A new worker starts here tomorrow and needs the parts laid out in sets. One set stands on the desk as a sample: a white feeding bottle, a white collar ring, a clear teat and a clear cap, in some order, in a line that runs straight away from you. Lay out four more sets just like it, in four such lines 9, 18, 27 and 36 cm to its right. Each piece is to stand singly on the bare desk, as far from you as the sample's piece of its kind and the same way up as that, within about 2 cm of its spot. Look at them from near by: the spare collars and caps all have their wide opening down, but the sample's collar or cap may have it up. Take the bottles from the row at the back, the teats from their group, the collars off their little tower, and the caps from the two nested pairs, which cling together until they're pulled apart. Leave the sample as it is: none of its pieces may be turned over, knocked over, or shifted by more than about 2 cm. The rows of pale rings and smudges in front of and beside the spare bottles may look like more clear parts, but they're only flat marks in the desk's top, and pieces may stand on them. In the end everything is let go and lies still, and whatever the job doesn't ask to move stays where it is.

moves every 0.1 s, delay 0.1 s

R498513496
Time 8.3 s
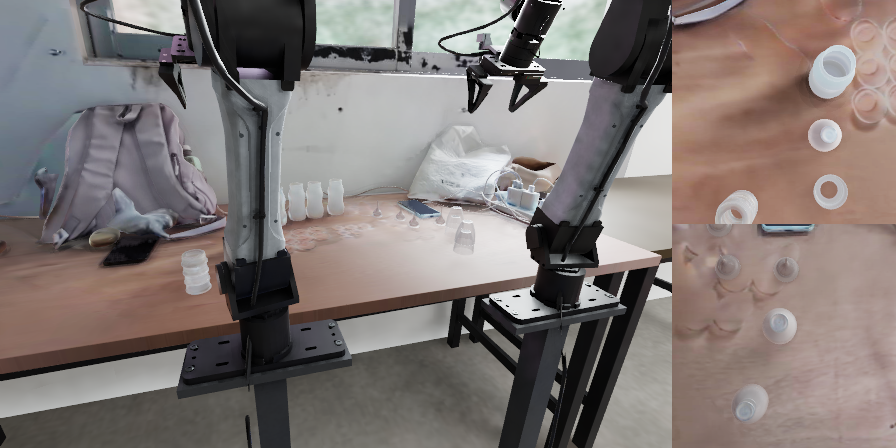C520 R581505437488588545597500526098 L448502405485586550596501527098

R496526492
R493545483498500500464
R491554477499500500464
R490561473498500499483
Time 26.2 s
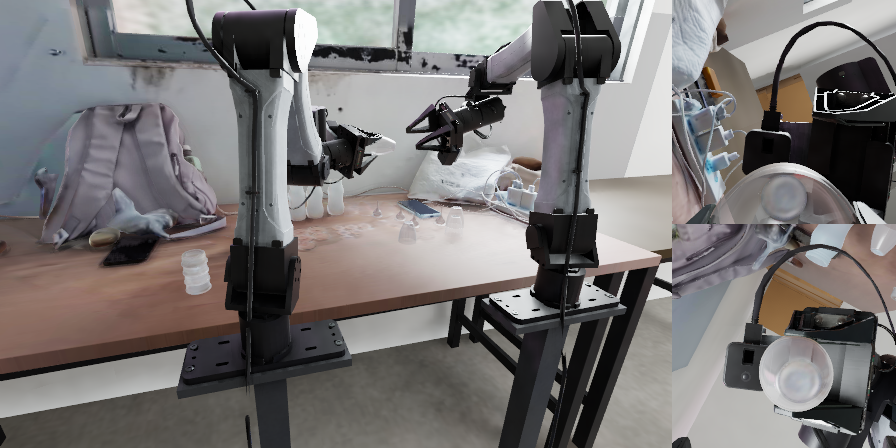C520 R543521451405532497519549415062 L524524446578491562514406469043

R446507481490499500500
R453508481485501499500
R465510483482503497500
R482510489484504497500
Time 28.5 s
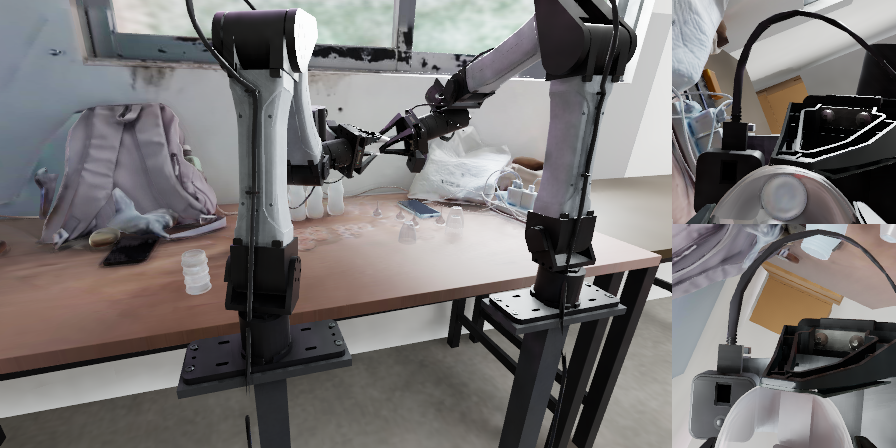C520 R524524446406532495520543412043 L523524446578491562514406469046

L501501500500500500512
hold
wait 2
R513504503504497498490 L485499494499500501500
R525509505508494496490 L470497489499499502500
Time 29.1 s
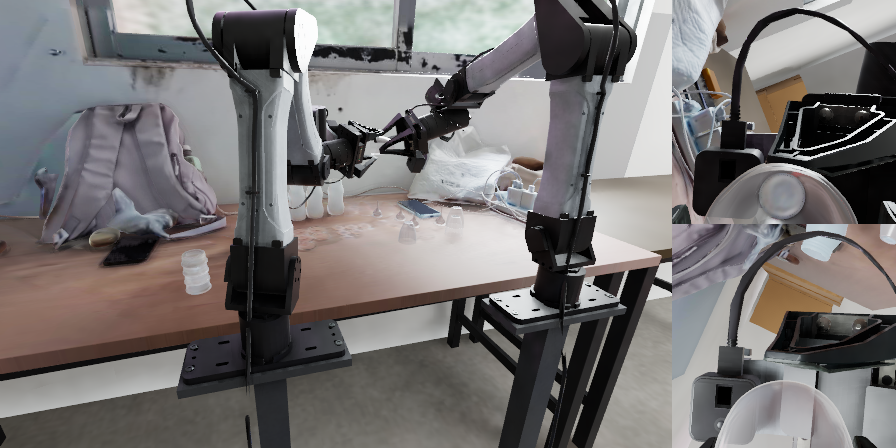C520 R524525445406533494520541411043 L524524446578491562514406469061

R520518508523485493490 L458488469496497510500
R509526510537478490490 L452478452495494519500
R499534505544472487490 L454462437502495526500
R497537502546471484490 L454455436508496530500
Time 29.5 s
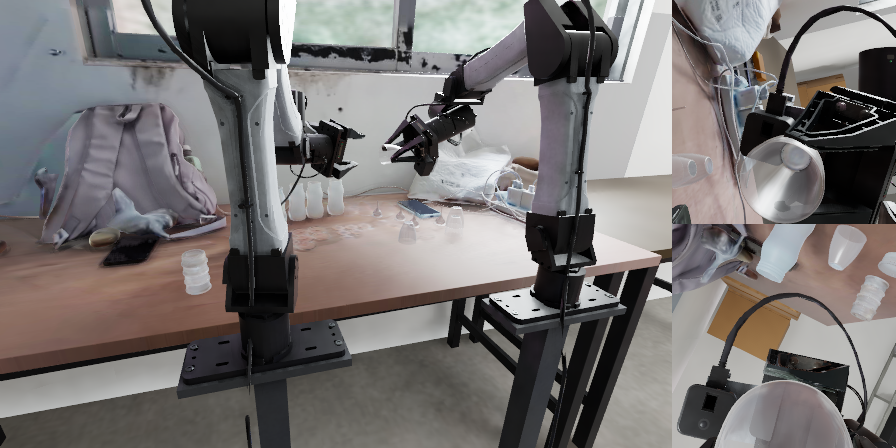C520 R529530444411543486536549420043 L511524436575513565525404490061

R495540499544469482490 L462461451511497528500
R496541499542470481490 L470462467515499526500
R498543500540471480490 L482474484513501518500
R499545500539472479490 L490484496511501512500
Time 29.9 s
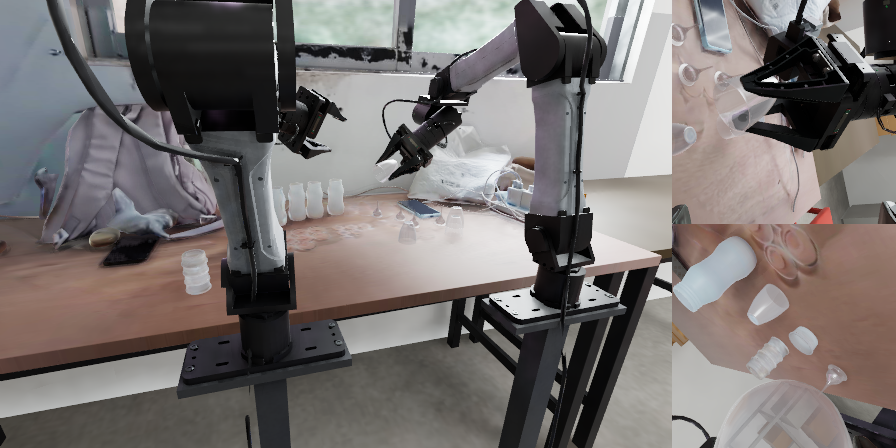C520 R526539441424563484564567462043 L499515418567531568548412494061

R501547496537472477490 L494491501508501507500
R503545495537473477490 L495493501505500504500
R504540496538473477490 L495493501504500503500
R505537497539473477490 L496493501503499502500
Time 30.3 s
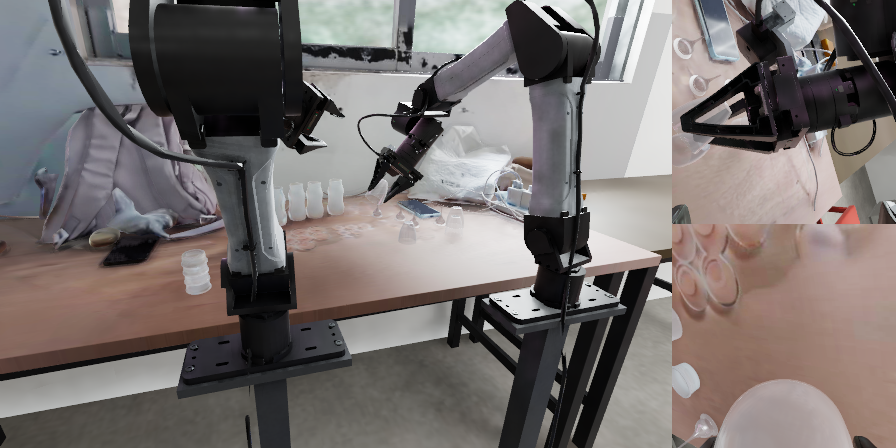C520 R523553438442581491580559509043 L498513417566532568553416488061

R505538497539474477490 L497494501503500501500
R506539498538474477490 L498496501
R507543498536476476490 L499497500
R508546500536477476490 L501498500
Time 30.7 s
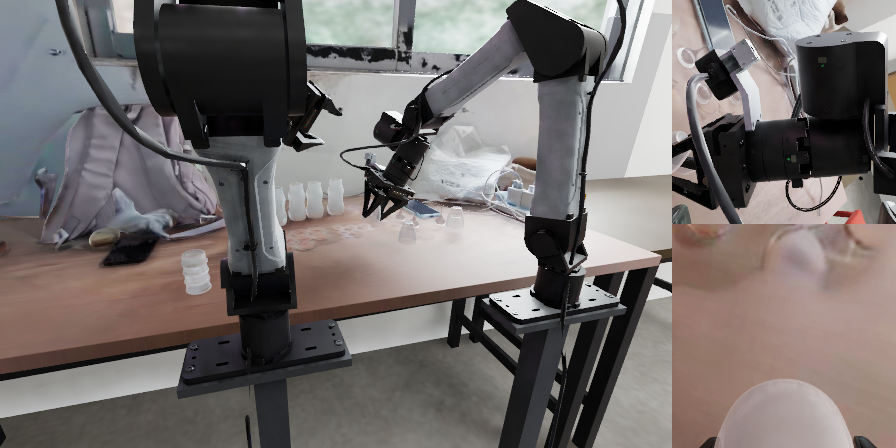C520 R520565435456589511579532552043 L497512417565531569554417487061

R511540502526484481490
R514534504516491485490
R513523507509497490490
R510518503504499492490
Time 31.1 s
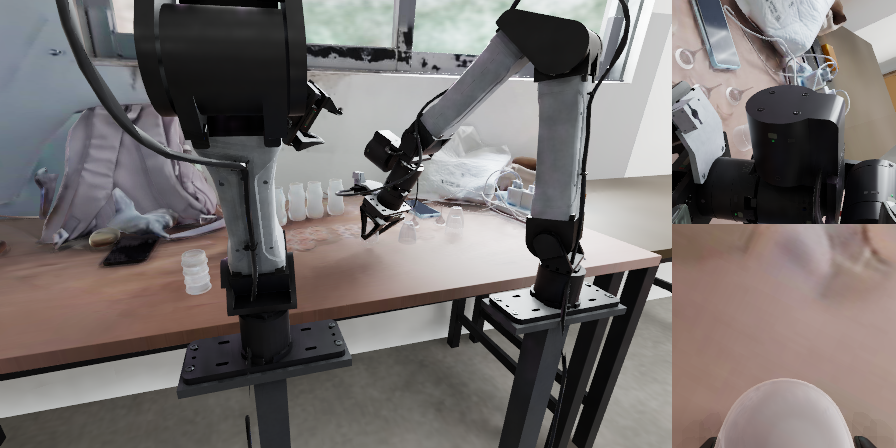C520 R519575434464589528571506570043 L497512417565531569554417486061

R508513501501500494490
R506511501501500495490
R505510501500501496490
R505510501500501496490
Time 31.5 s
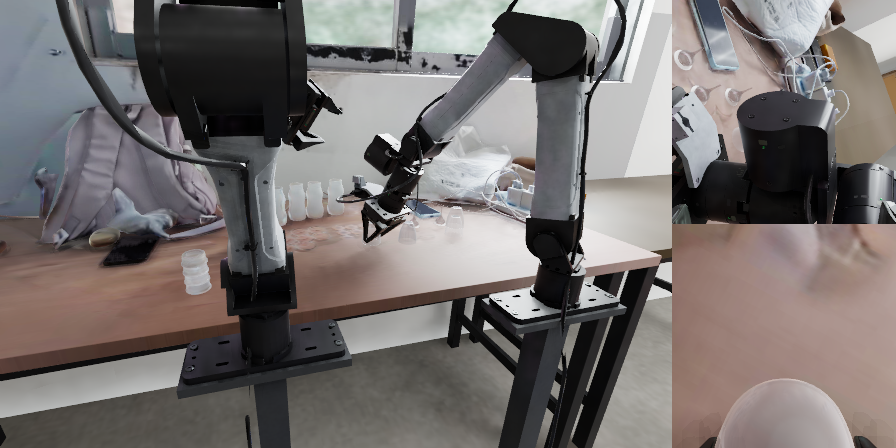C520 R521577435467590530570502571043 L497512417565531569554417486061

R504508500500500497490
R502505500
R501503500
hold
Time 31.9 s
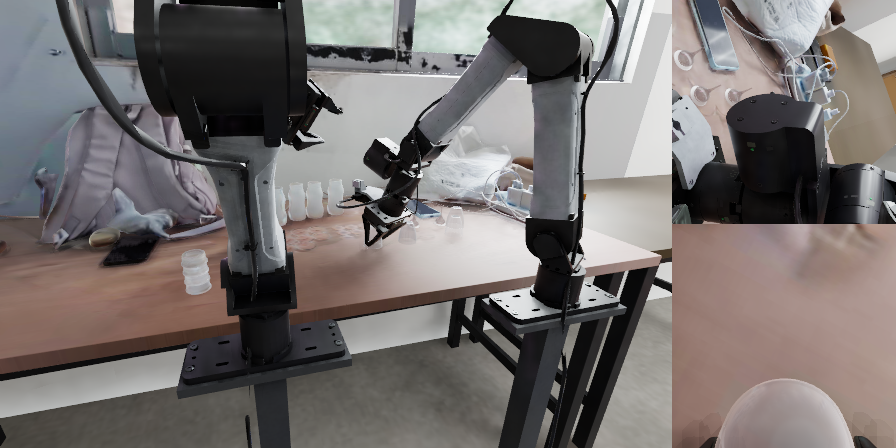C520 R522579435470590530570500571043 L497512417565531569554417486061

hold
hold
R500501499500500500526
R500501499500500500526
R500493500501500501516
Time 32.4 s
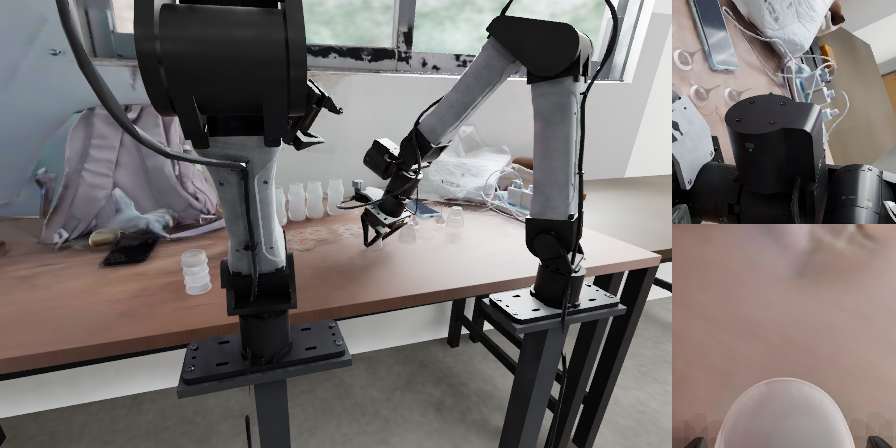C520 R522579435470590530570500571059 L497512417565531569554417486061

R499485501503501503500
R500470501503501503500
R501455501503501503500
R514439509504507504500
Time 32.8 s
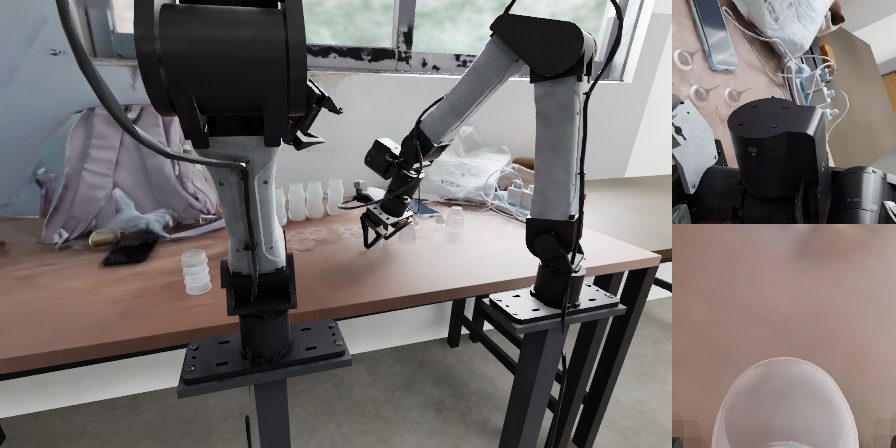C520 R524578433472592528570500571068 L497512417565531569554417486061

R525428519506513506500
R545437527506520507494
R560451531506526506494
R570467529504528504500
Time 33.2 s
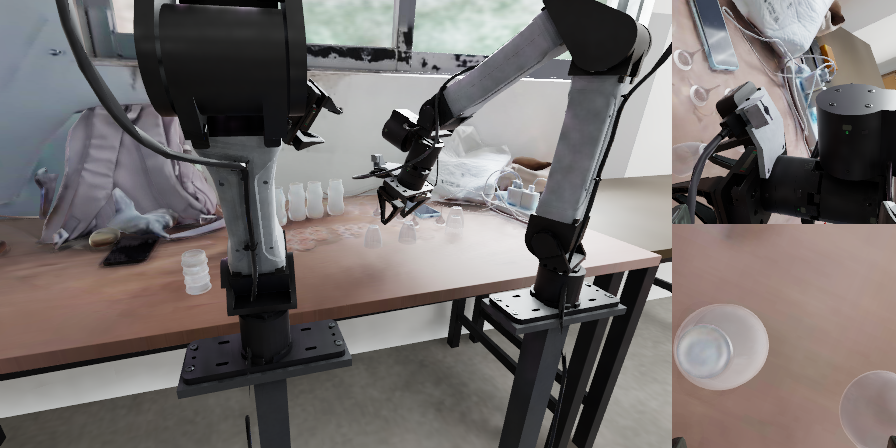C520 R535563435475591532578500562064 L497512417565531569554417486061

R573475524503528503500
R576481520502528502500
R577484517501528501500
R564486513500523501500
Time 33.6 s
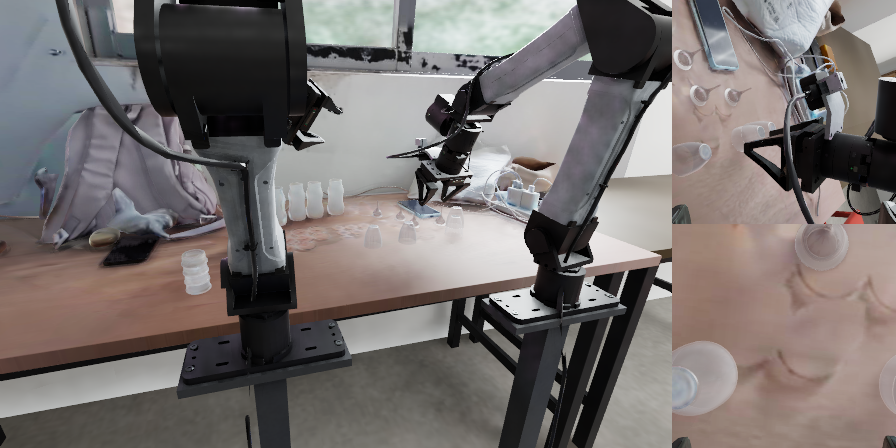C520 R560557444486591540594500535062 L497512417565531569554417486061

R550486510501518501500
R527485508503510501500
R512484507504505502500
R504483506505502502500
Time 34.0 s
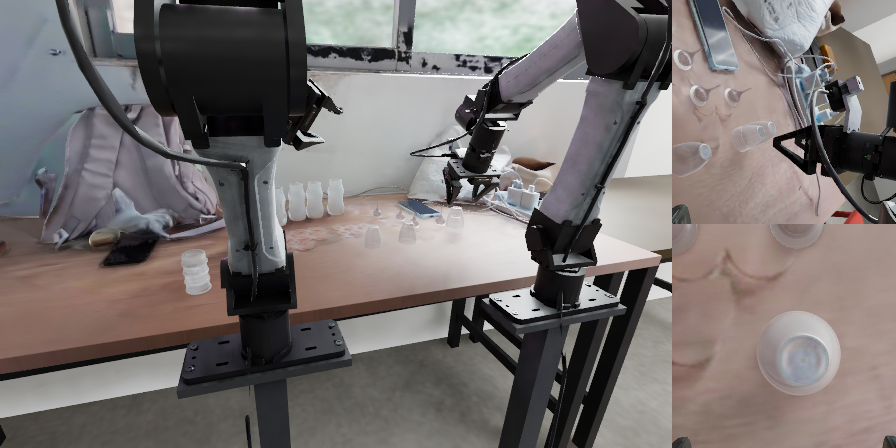C520 R575557446494592539599500517062 L497512417565531569554417486061

R503483506505501502500
R503483506504501502500
R503483506504501502500
R501485506505501501500
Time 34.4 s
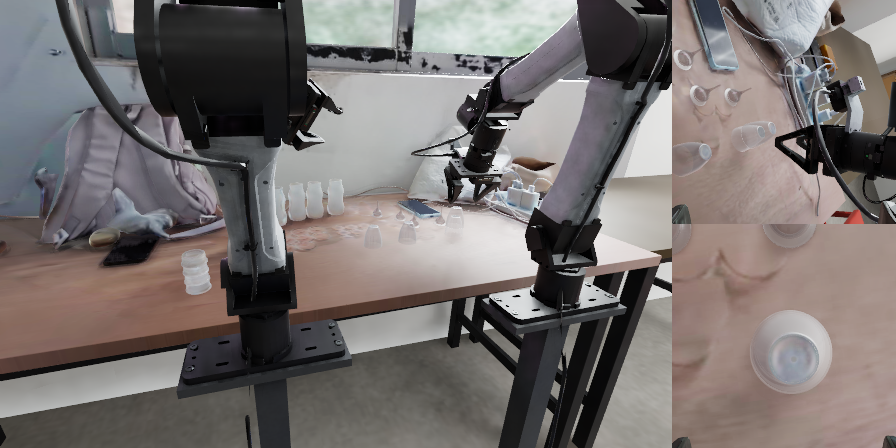C520 R576556446494592539599499516062 L497512417565531569554417486061

R500489504504500501500
R500495502
R499498502
hold
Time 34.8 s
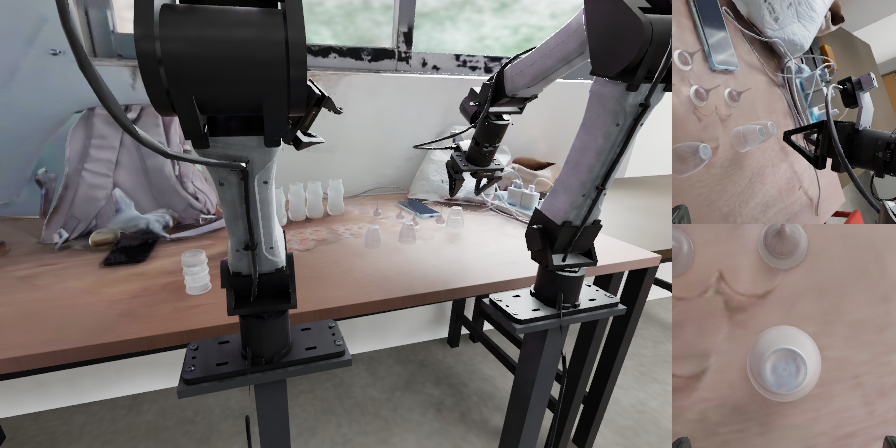C520 R577553448494590543599499515062 L497512417565531569554417486061

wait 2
R499512504
R498523507
R499545508
R500568502492500499500
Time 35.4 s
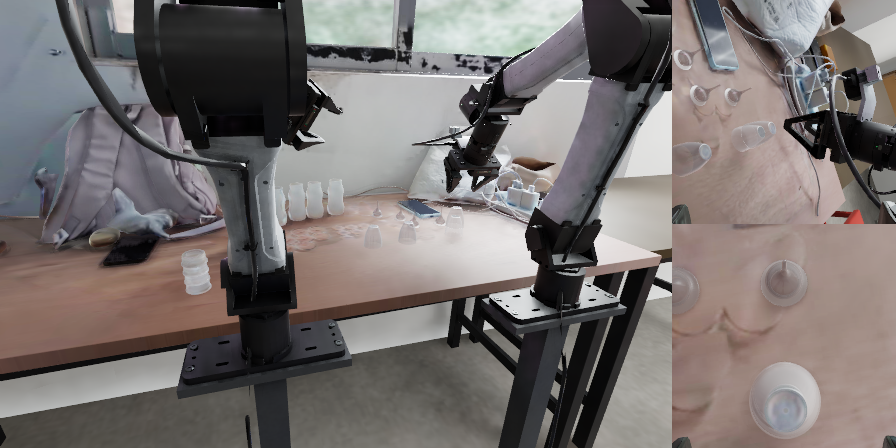C520 R576553453493587549599499515062 L497512417565531569554417486061

R501568496490501499500
R502556492491501499500
R502535491493501499500
R502524489494501499500
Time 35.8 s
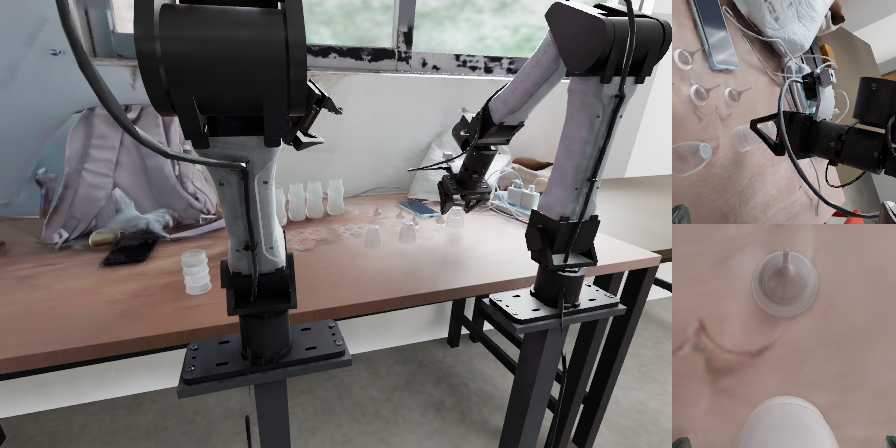C520 R575568456493588547599500515062 L497512417565531569554417486061

R502519488494501499500
R502518488495501500500
R502518488494501499500
R502518488494501499500
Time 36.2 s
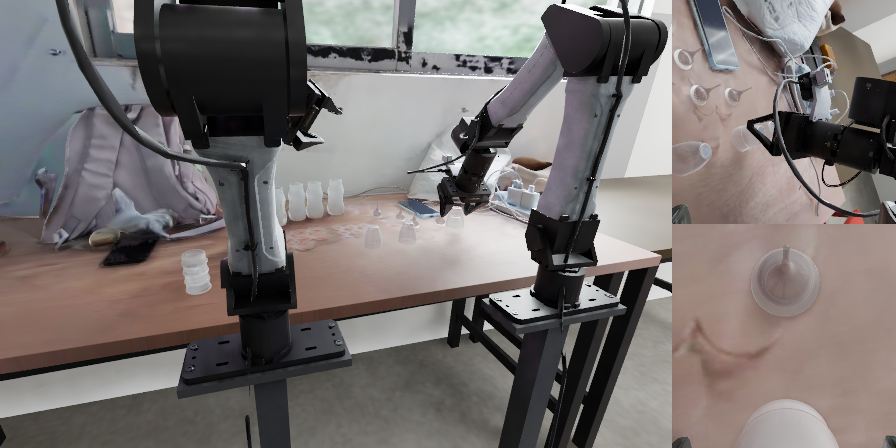C520 R575569456493588546599500515062 L497512417565531569554417486061

R502514490495501500500
R502509493
R501504497
R501502499
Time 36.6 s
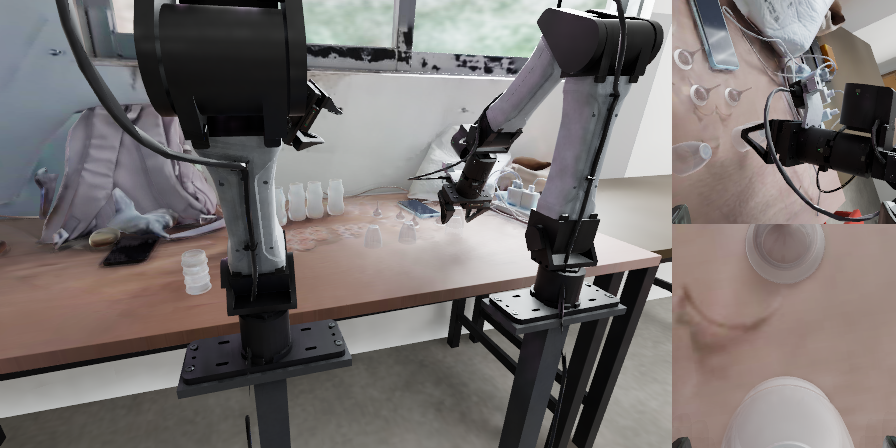C520 R576573454494590543599500515062 L497512417565531569554417486061

hold
hold
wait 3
R500500499500499500472 L503507510502502493500
R500500500500499500472 L507514521505504486500
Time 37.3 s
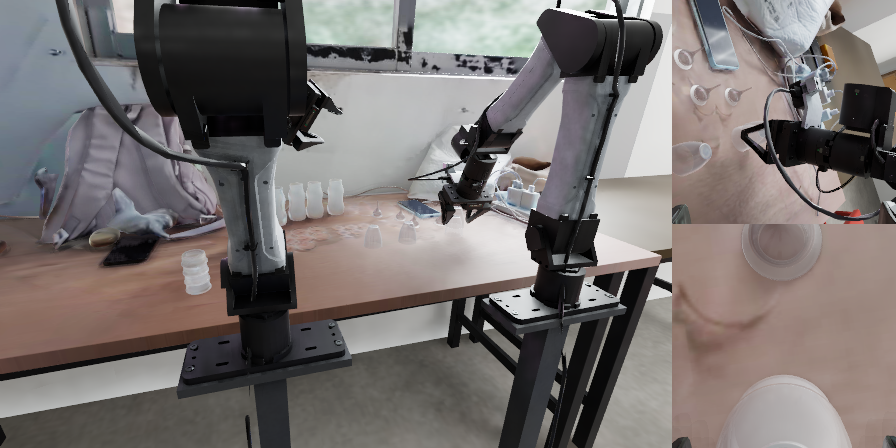C520 R576573453494590542599500514055 L497511418565529570554418484061

R500500500500499500487 L513530532502509475500
R499500500500500500492 L516543538497512467500
R499492500503500500492 L517546530490514468500
R499485501506500500492 L515545522483513470500
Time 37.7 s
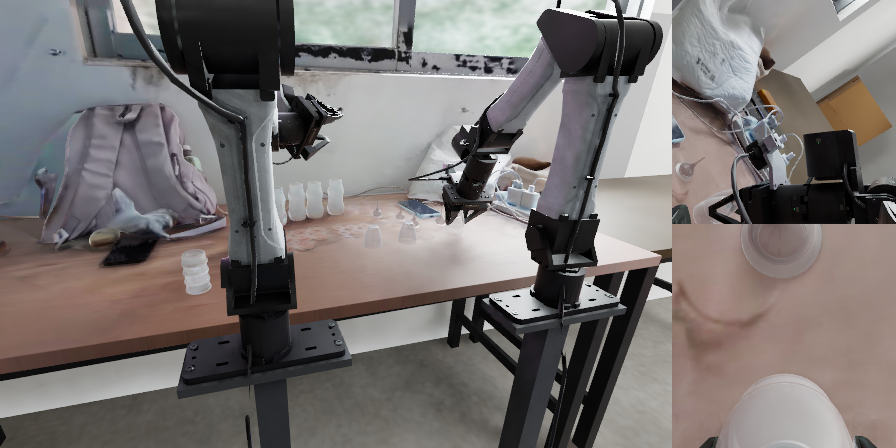C520 R576573453494590542599500514043 L499515431573498568537417458061

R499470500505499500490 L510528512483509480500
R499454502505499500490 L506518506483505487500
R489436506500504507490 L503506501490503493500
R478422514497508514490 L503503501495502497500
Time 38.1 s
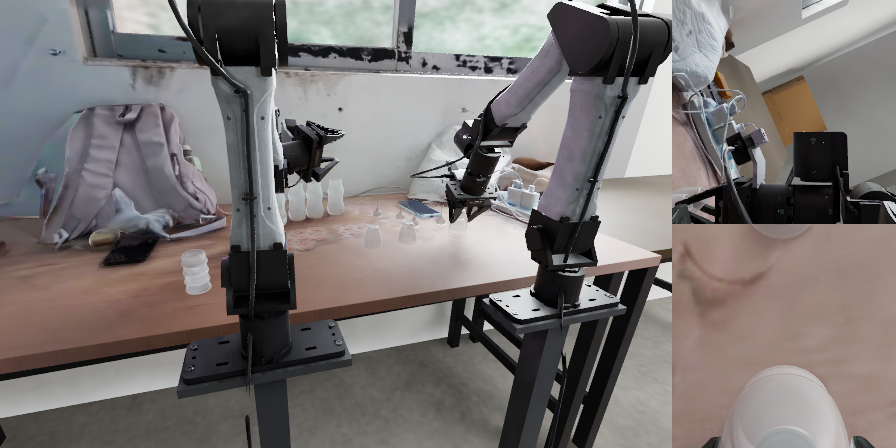C520 R576568449494592538599501514038 L502523435578491562516408466061

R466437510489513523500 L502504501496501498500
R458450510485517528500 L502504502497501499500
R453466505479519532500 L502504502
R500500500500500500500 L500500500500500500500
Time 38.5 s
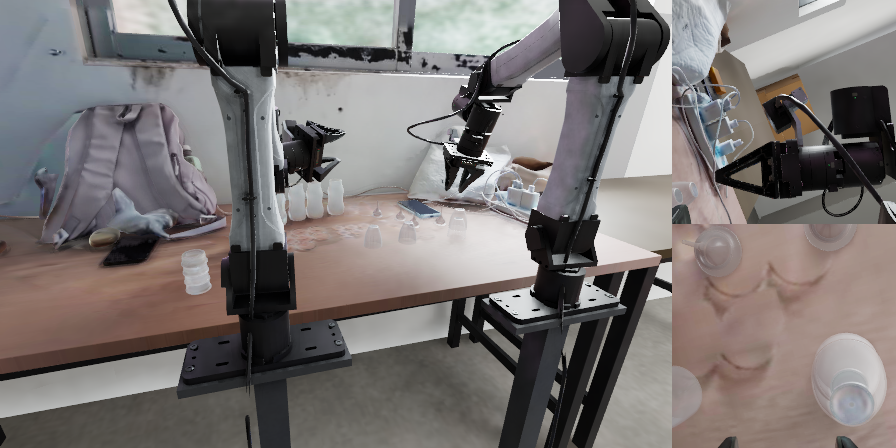C520 R569550450480595523598521498032 L502524435578491562514406468061

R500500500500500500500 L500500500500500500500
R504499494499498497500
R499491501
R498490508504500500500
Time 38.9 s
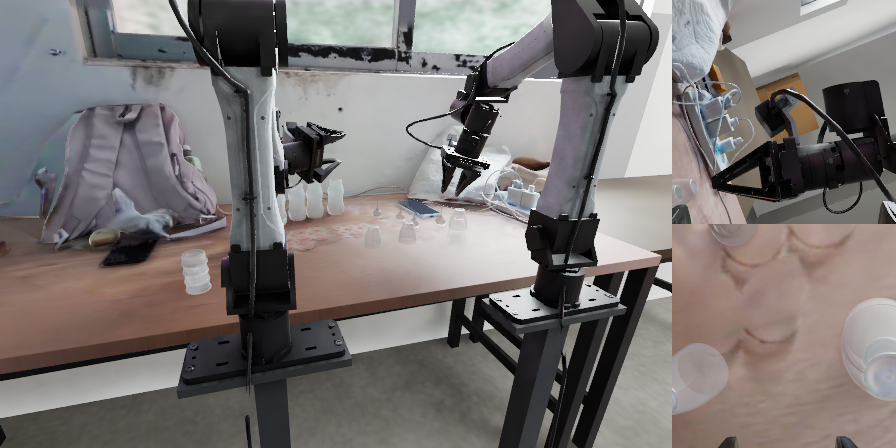C520 R568552447477596517597524494032 L503524435578491562514406469061

R498490508504500500500
R507494506512495493530
R516499505520491487530
R525508498524487481514
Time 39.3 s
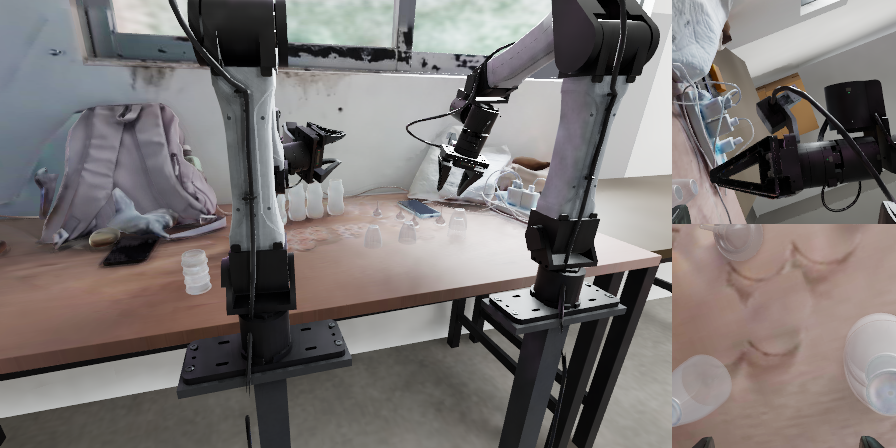C520 R568552449478595523597524497054 L503524435578491562514406469061

R530515493524485476500
R523532500517488480500
R516547506509492485500
R509545506502495490500
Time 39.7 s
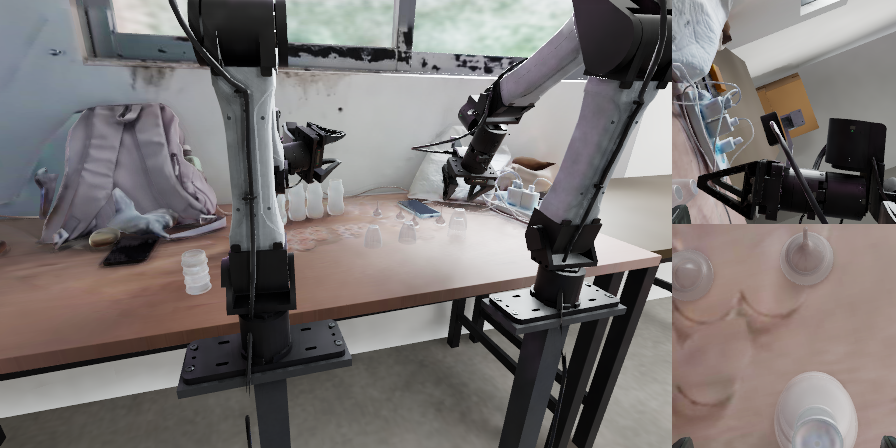C520 R574559451488588546599507512061 L503524435578491562514406469061

R506540501497497493500
R504521500498498495500
R503509500500499496500
R503503499501499496500
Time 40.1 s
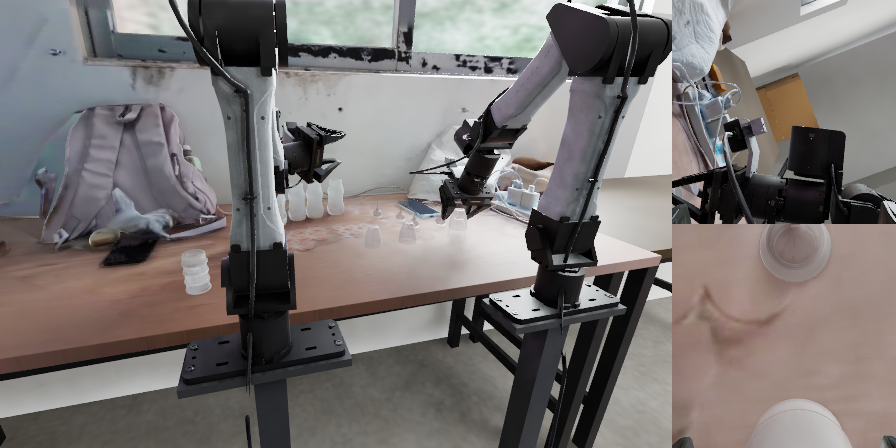C520 R575570452491589544599503514061 L503524435578491562514406469061

R503503499501499496500
R503503498500499496500
R503502498500499497500
R503502499
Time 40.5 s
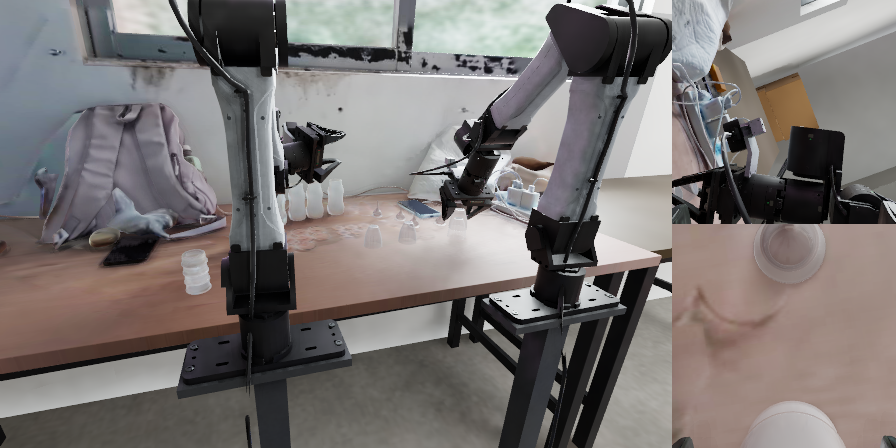C520 R576570453492589545599502514061 L503524435578491562514406469061

R501502499
hold
hold
R500500500500500500473
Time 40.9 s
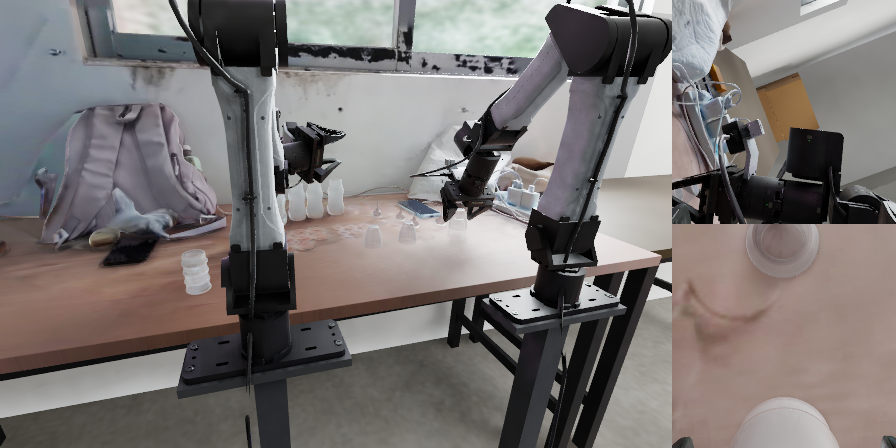C520 R576571452493589545599500515061 L503524435578491562514406469061

R500500500500500500473
R500500500500500500487
R500500500500500500494
R500492500503500501494
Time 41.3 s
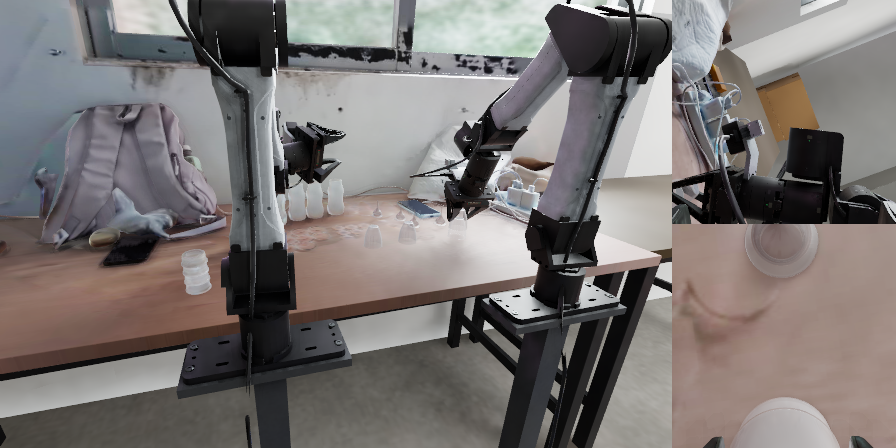C520 R576571452493589545599500515041 L503524435578491562514406469061

R500485500505500501494
R499476501509500501504
R499468502511500502500
R499466502509500501500
R499466501505500501500
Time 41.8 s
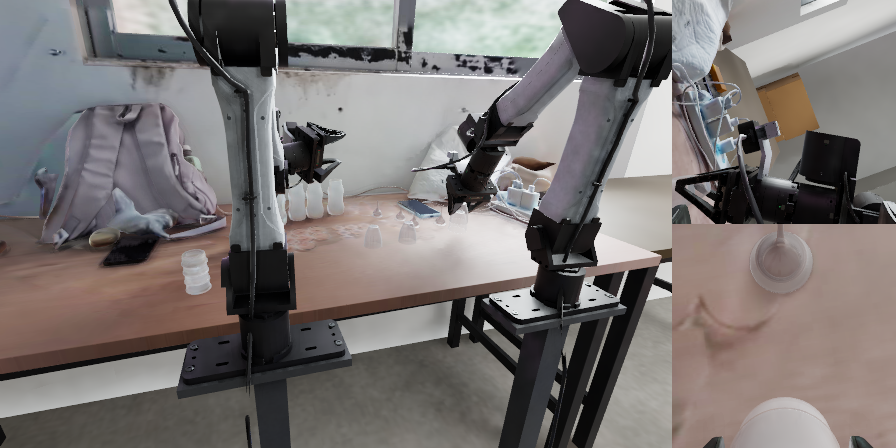C520 R576565452493586551599500515041 L503524435578491562514406469061

R499459501
R498444508506500501500
R497450512508500502500
R497465511508500502500
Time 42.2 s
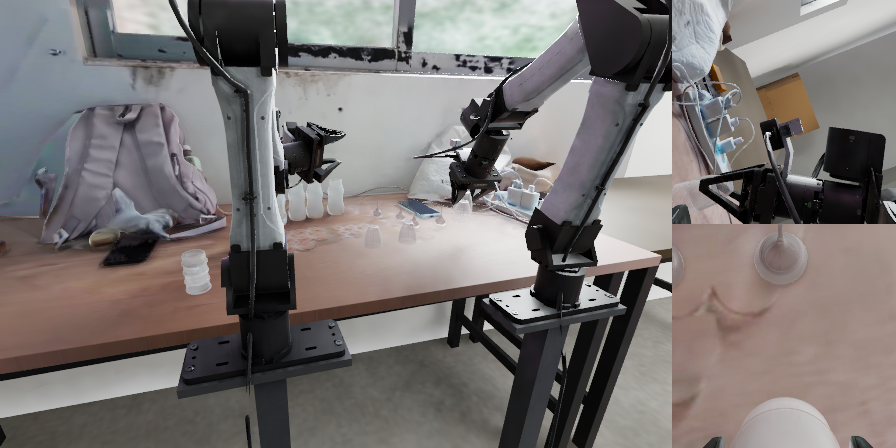C520 R577556450493587549599500515041 L503524435578491562514406469061

R498481506505500501500
R498485504504500501500
R498485504503500501500
R498485504503500501500
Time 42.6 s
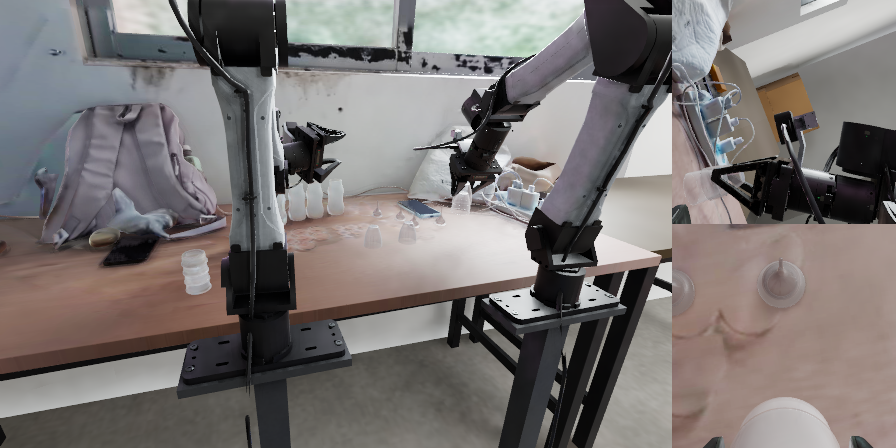C520 R577554451493586551599500515041 L503524435578491562514406469061

R498485505504500501500
R498489504503500501500
R499495502
hold
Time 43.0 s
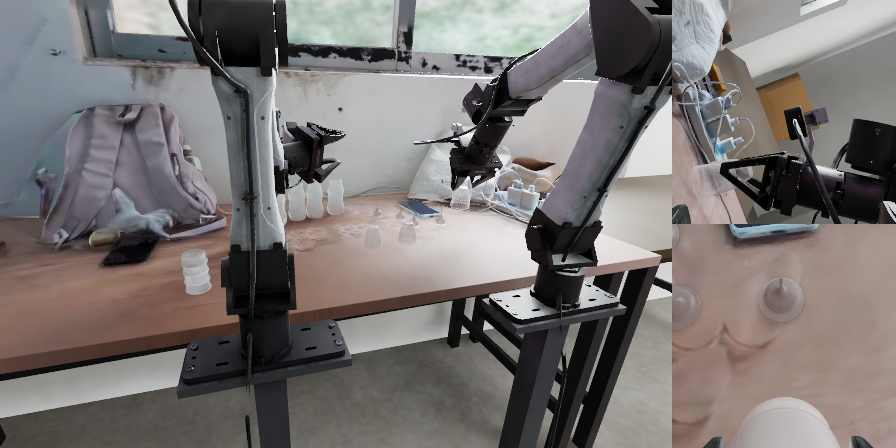C520 R576550452492584554599500515041 L503524435578491562514406469061

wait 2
R499515500496500500500
R499530500492500499500
R499549499488500499500
R500561498486500499500
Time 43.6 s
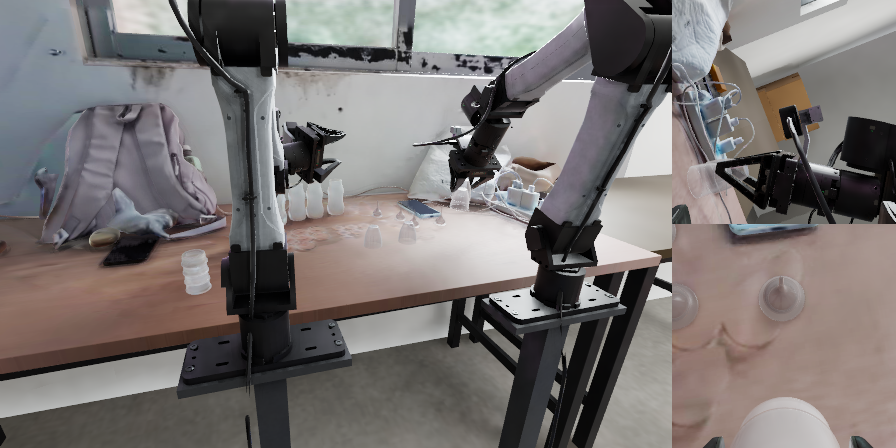C520 R576553453493585552599500515041 L503524435578491562514406469061

R501557493489500499500
R502549489491500499500
R502532489494500500500
R502523489495500500500
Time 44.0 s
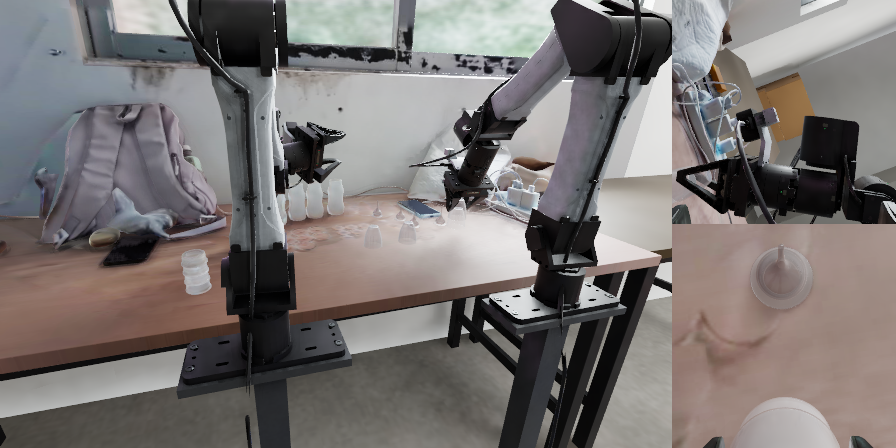C520 R576565455493588546599500515041 L503524435578491562514406469061

R502518489495501500522
R502517490495501500522
R502517490495501500512
R502517490495500500500
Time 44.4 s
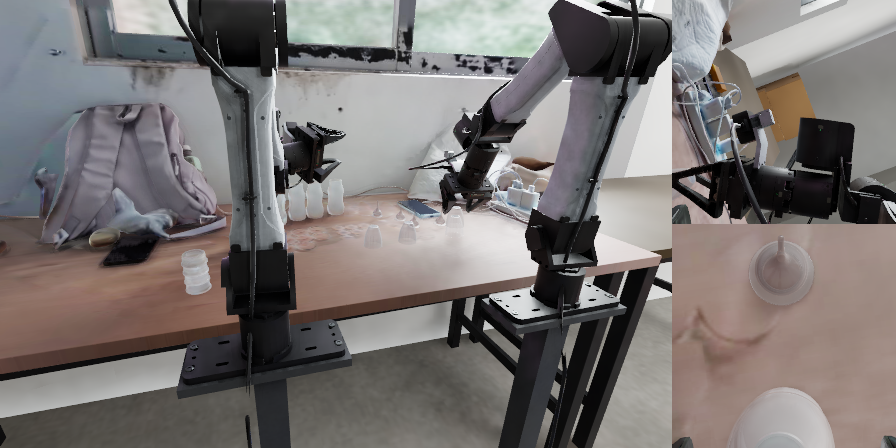C520 R576567454494589546599500515061 L503524435578491562514406469061

R502514492496500500500
R501508495
R501509493
R501513489
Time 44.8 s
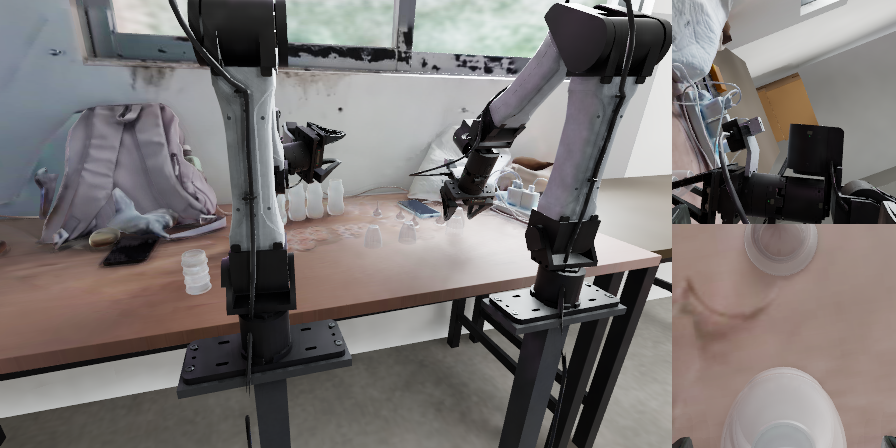C520 R576570452494590543599500515061 L503524435578491562514406469061

R501510489
R500503494
R500496501
R499495502
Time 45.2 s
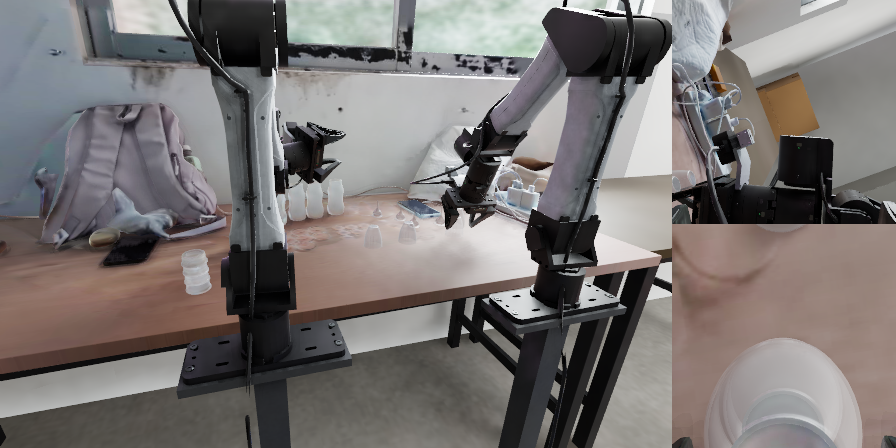C520 R577574449494591541599500515061 L503524435578491562514406469061

R499495501
R499496501
R500496501
R500496501
R499496501
R499498501
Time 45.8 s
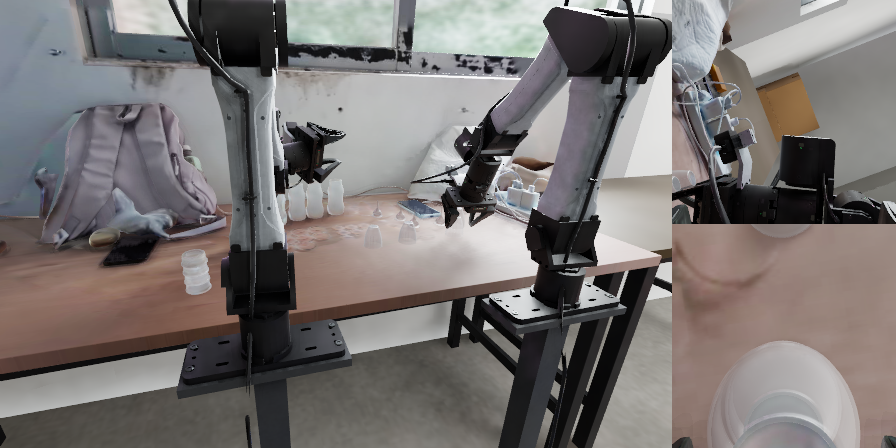C520 R577574449494591542599500515061 L503524435578491562514406469061

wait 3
R499499507 L500500501
R497499513 L500500502
R497499513
R498499512
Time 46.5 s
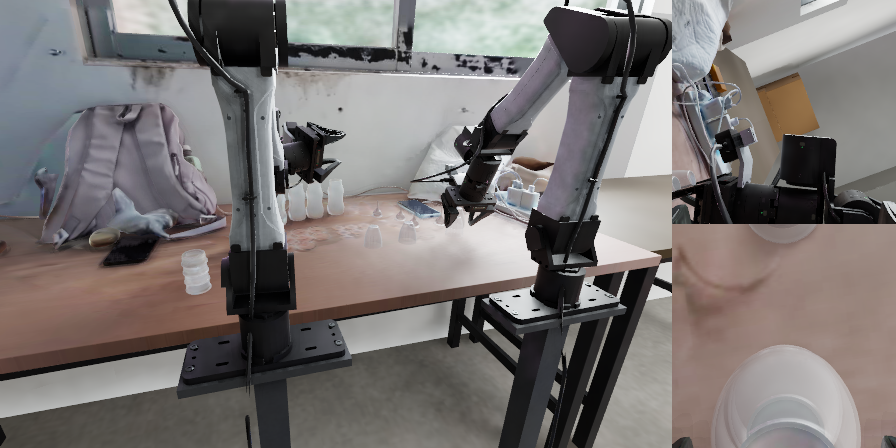C520 R576574450494591542599500515061 L503524435578491562514406469061

R499498509500501500473
R499498508500501500473
R499499506500501500487
R500500502500500500492
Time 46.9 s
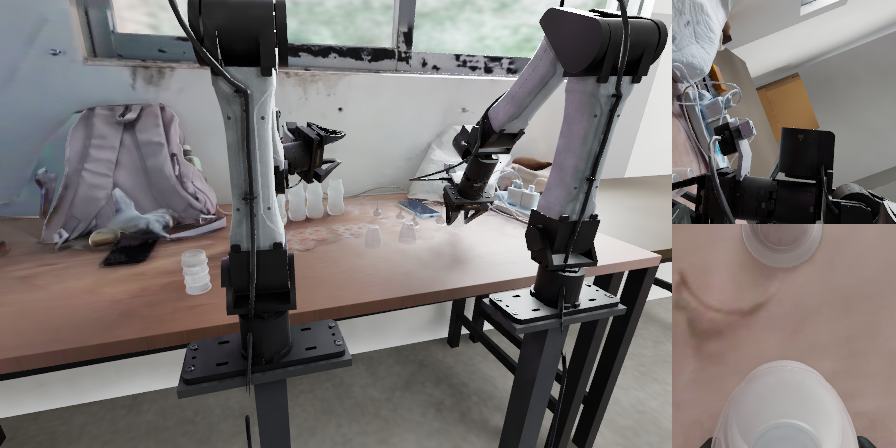C520 R576573452494590542599500514043 L503524435578491562514406469061

R500501501500500499492
R500500500500500499492
hold
hold
R499493500503500500490
